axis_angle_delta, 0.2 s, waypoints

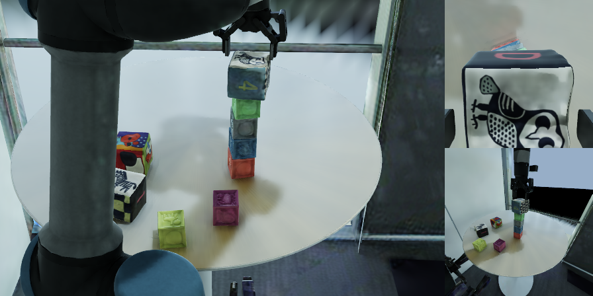R 595 -123 307, 0 0 -100, -17 -99 0, 85. Camera -562 -97 873, 82 2 -57, 3 -100 0

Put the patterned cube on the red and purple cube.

position: -0.1 -0.1 -1.1; rotation: 0.29 0.95 -0.14 0.2
